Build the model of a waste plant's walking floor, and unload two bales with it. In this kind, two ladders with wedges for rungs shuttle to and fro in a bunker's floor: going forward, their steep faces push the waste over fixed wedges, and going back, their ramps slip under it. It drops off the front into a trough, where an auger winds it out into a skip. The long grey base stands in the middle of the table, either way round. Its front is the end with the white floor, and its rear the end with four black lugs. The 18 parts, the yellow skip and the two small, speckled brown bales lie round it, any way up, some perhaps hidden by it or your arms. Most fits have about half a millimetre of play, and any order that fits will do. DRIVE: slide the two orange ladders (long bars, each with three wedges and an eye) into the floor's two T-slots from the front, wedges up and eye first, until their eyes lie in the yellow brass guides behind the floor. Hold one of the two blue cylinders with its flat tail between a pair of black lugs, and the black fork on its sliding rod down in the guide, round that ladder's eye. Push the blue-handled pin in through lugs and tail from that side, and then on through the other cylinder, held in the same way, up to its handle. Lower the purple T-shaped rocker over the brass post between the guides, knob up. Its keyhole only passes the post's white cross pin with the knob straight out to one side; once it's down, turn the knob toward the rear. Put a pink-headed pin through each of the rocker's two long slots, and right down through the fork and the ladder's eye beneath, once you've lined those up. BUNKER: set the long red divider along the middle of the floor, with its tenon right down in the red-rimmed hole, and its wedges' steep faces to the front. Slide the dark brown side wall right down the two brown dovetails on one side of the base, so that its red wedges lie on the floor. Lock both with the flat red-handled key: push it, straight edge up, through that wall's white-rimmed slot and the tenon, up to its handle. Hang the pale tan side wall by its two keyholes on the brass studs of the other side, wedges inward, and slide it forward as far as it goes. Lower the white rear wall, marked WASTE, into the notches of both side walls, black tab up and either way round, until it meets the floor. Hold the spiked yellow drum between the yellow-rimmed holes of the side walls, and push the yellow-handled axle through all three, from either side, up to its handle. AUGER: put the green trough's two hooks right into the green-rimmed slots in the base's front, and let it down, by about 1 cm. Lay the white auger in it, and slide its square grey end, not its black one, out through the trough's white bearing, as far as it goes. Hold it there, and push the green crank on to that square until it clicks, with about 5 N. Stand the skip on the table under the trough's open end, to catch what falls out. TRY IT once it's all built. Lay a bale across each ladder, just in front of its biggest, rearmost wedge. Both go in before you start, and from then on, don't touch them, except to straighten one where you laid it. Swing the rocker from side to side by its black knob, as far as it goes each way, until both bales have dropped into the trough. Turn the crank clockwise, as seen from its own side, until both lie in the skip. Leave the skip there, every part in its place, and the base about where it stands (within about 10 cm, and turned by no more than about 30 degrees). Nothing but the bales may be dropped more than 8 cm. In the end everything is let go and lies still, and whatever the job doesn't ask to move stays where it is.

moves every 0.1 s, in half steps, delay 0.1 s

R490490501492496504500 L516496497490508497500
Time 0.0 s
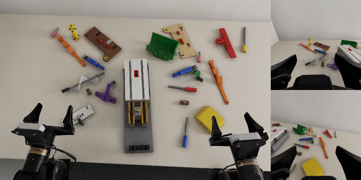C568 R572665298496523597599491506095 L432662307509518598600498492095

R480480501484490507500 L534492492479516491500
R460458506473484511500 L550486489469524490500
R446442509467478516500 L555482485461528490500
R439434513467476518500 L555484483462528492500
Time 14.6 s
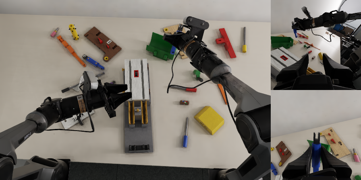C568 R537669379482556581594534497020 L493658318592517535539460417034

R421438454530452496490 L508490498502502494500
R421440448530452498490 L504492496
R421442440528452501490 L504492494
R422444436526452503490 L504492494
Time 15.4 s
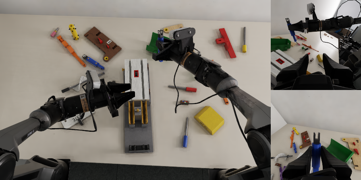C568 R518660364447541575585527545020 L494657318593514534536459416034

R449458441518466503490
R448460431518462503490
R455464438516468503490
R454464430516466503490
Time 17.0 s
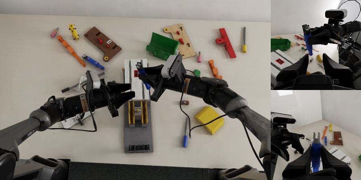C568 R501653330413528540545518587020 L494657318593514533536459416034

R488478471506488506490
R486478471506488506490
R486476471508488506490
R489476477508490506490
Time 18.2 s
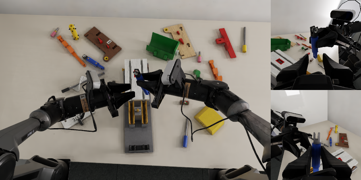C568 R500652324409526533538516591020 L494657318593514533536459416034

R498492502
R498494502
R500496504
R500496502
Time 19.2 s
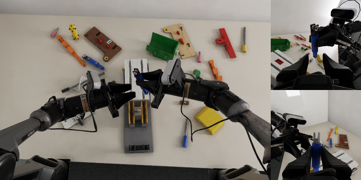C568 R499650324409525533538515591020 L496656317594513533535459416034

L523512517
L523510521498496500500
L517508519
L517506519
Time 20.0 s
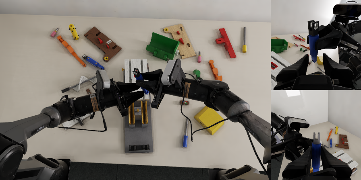C568 R499650324409525533538515591020 L502658319593512533535458416034

L519506517
L515506515
L509506514
L505506510
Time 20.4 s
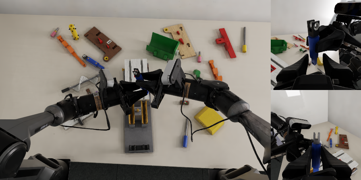C568 R499650324409525533538515591020 L504658320593512534536458416034

L503506510
L503506510
L503506510
L502504508
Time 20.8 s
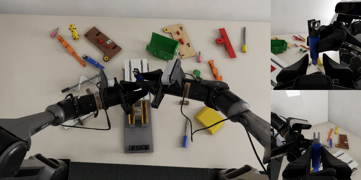C568 R499650324409525533538515591020 L504659320593513534536458417034

L502502504
hold
hold
L500500500500500500473
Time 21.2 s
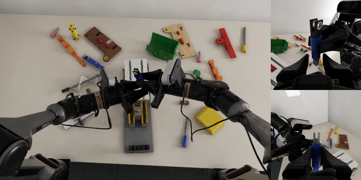C568 R499650324409525533538515591020 L505659321593513534537458417034

L500498500500500500473
L500498500500500500487
L498500502500498500489
L498500502500498500489
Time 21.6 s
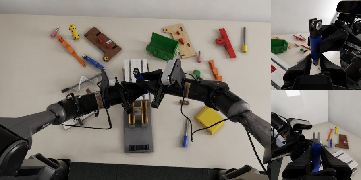C568 R499650324409525534538515591020 L505659321593513534536458417019

L498500502500500500489
hold
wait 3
R500500500500500500514
R500500500500500500514
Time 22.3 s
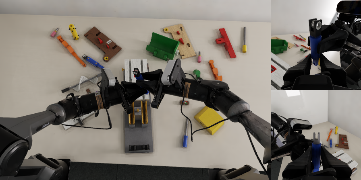C568 R499650324409525534538515591021 L505659321593513534536458417019

R500500500500500500510
hold
hold
L502498498
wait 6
R516498495
R530494490 L500500500
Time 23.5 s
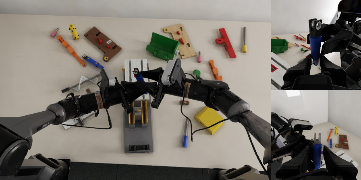C568 R499650324409525533538515591033 L505659321593514534537459417019

R541492486
R545498482
R547502481498502498500
R547502483496504496500
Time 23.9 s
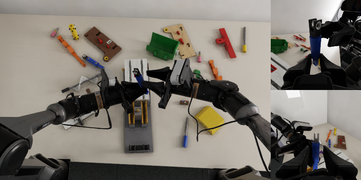C568 R505647322409523534538514591033 L505659321593513534536458417019

R542504504494518498500 L493514516499488512490
R537506522492532498500 L486528533499476524490
R534516536488544499500 L474538543496466534490
R533520546484550499500 L468536546496462536490
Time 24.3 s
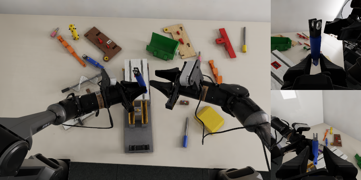C568 R511645323413523543547515587033 L504663324590521540545460420019

R530528542480550499500 L460530538492462536490
R532534536478548497500 L454528533490462535490
R535542526474546495500 L447526523484462533490
R537548520472546495500 L443524515482462531490
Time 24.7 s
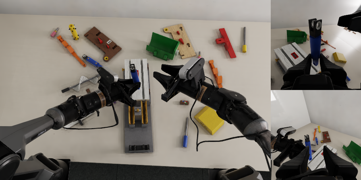C568 R515648330427528562568522570033 L498668330574539554567467433019

R538556508470544494500 L438518503475462527490
R540562502468542494500 L438516493471464526490
R542570490465538490500 L441512481467466520490
R543574480463536488500 L444510469461466514490
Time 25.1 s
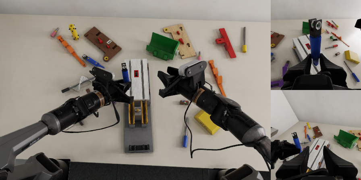C568 R520654331443539572582531548033 L488672331555557561583472451019

R542578468461534486500 L456508456456472506490
R542580460459532486500 L469508444452478501490
R541580450457530486500 L490508432450488495490
R541582444457528484500 L504506428449492491490
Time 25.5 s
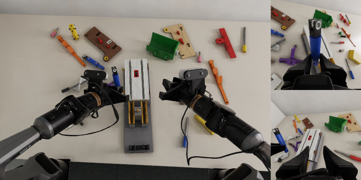C568 R525664327458556572590534526033 L482674325543572554590466474019

R532560456469518486500 L507502446466498494490
R530558452471514486500 L517502445468504492490
R531560444469514484500 L527502440465508490490
R527552448473512485500 L525502447471508490490
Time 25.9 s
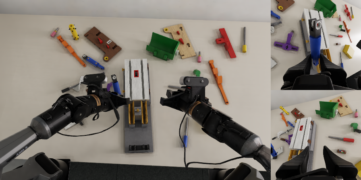C568 R529672320469570564594533509033 L483675317545580539589458485019

R531554442469512484500 L531506442467510488490
R533556434467512484500 L539510438465514488490
R531552438469510484500 L535510444469514490490
R532552432467510482500 L539512440467516490490
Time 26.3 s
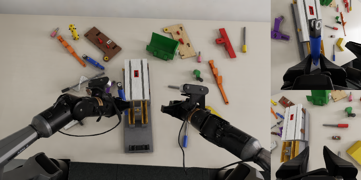C568 R532679311477581554596528497033 L488675309552582524585449490019

R534550426467508482500 L545512436467520488490
R532546432469506482500 L541510440469518488490
R534546426469506482500 L543512436469520488490
R536546422467506480500 L546512431467522486490
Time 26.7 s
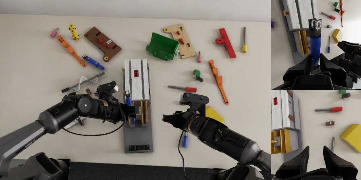C568 R535685301485590541597521489033 L494677302558581508581442493019

R536542426469504480500 L543510436469522488490
R536540428469504480500 L541510436471522488490
R535536434473504481500 L535508438473522487490
R533534440475502481500 L531508442477520487490
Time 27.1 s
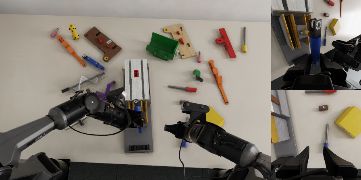C568 R539690290492596527598513483033 L501680294563577492577436495019

R531532448477502483500 L527506446479518489490
R528526460483500485500 L520504455483514491490
R524530469487500487500 L512510461486512495490
R523532477489500487500 L506514466488510497490
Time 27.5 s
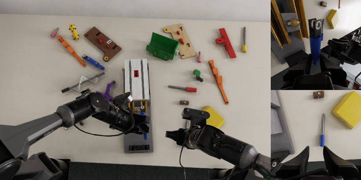C568 R540692284495598519598508481033 L505681290566573482573432496019

R521534481489500489500 L502518466488510497490
R519532483491500488500 L502518466488510497490
R517530485493500490500 L502518468490510497490
R515530489494500492500 L502516468490510497490
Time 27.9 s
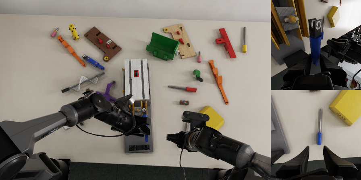C568 R542696282499599515598504481033 L506684288567571479572431496019

R515528489494498492500 L500514468490510499490
R516522491496498492500 L501508472492508498490
R516516491496498492500 L499504474492506498490
R514514493496498492500 L499502476492506498490
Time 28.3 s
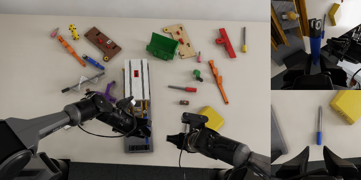C568 R542698281499599514598503481033 L507686287567571477572431496019

R514512493496498492500 L497502476494506498490
R514512493498498492500 L497500476494506498490
R514512493498498494500 L497500476494506498490
R514510495498500494500 L499498480494506498490
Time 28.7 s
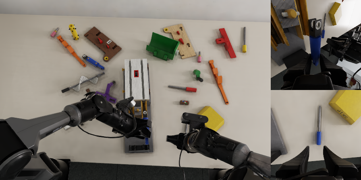C568 R542698281500599513598502481033 L507686286567571476572431496019

R510506497 L499498486496504498490
R504502500 L500498492
hold
hold
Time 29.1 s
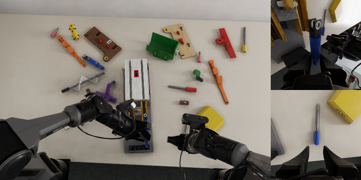C568 R543699280502599512598501481033 L506686284567570474572430497019

hold
hold
R502518500
R504534502
R500530504
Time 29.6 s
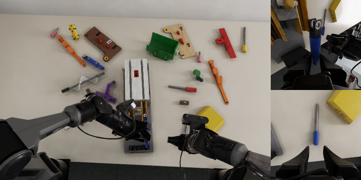C568 R544701280503599512598499481033 L506686284567570473572430497019

R498528506
R496526508
R498520506
R496518506
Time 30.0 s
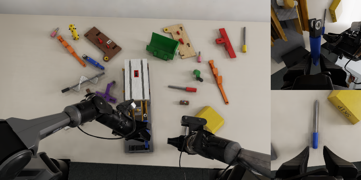C568 R544706280503599512598499482033 L506686284567570473572430497019

R496516506
R498518506
R498516506
R498516506
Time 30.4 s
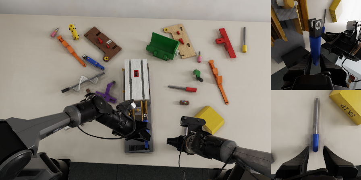C568 R544709280503599512598499482033 L506686284567570473572430497019

R498516506
R498514506
R498508506
R498504504
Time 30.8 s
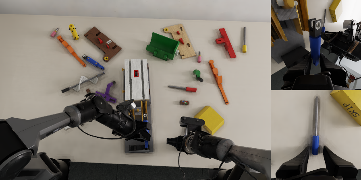C568 R544711281503599512598499482033 L506686284567570473572430497019

R498500504
hold
hold
hold
hold
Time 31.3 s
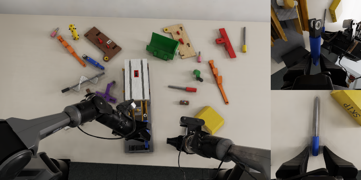C568 R544711281503599512598499482033 L506686284567570473572430497019

R498500502500502502467
R498500500500500502467
R498500500498500500482
R498500498498500500487
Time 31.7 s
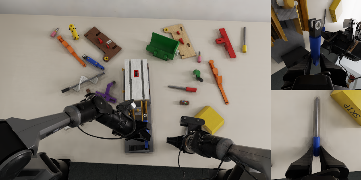C568 R544711282502599512598500481014 L506686284567570473572430497019

R500500498500500500487
R500500500500500500487
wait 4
R500484500
R500468502
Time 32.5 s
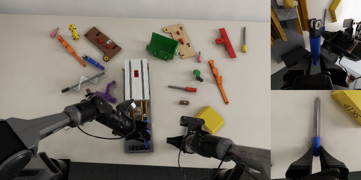C568 R544711281502599512598500481013 L506686284567570473572430497019

R498454502502496500490
R498446502502494500490
R500452498506478498490
R502460492508464496490
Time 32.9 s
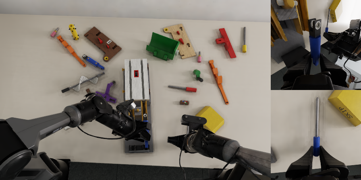C568 R545706281502599512598500482013 L506686284567570473572430497019

R503470490510454493490
R504474494512450491490
R508480494511448489490
R510484493511448489490
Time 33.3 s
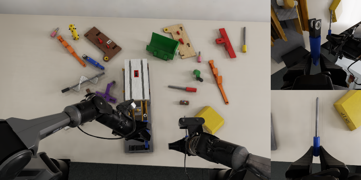C568 R545701279502599516600498504013 L506686284567570473572430497019

R512486493511448487490
R512488493511448487490
R512488495511450489490
R512488497513450489490
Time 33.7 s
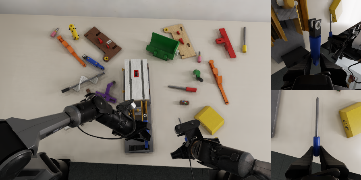C568 R546700278502598521595491530014 L506686284567570473572430497019

R510490499513450489490
R510490499513448489490
R508490502515448489490
R506488502515448489490
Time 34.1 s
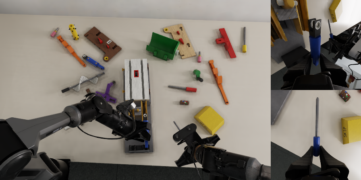C568 R547699277500596527583485553014 L506686284567570473572430497019

R506488504515450489490
R504488504515450489490
R502490504515450489490
R502490504517450489490
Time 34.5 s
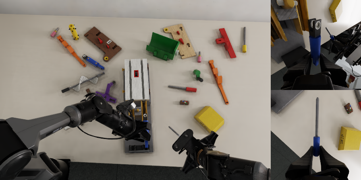C568 R547698277497594533565477572014 L506686284567570473572430497019

R500490506517450489490
R500490508517452489490
R496488508519452489490
R494488508520452491490
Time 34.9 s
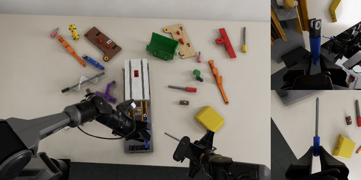C568 R547697277493592539543468584014 L506686284567570473572430497019

R492488508520452491490
R492488508520452491490
R486486507520450491490
R482486507522452491490
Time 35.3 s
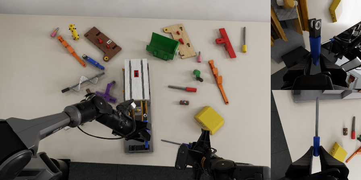C568 R546696278487589544518459589014 L506686284567570473572430497019

R478488505516464493490
R478490505512478497490
R478492505508488500490
R474492503506490502490
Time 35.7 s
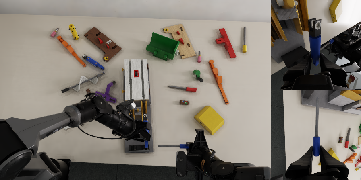C568 R544695278482586547501452588014 L506686284567570473572430497019

R472492503504492502490
R468490502504492504490
R470488500502494504490
R476488501502496506490
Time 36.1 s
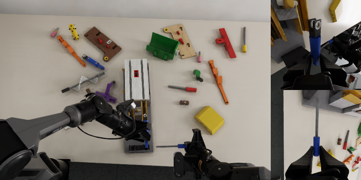C568 R542695279483586548497451587014 L506686284567570473572430497019

R482490501502496506490
R484492501502496506490
R486492501502496504490
R486492501
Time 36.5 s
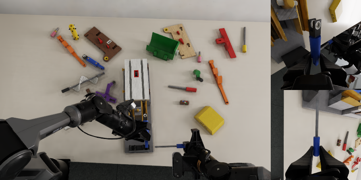C568 R541694279482586548497451587014 L506686284567570473572430497019

R488492501
R492494500
R496498500
hold
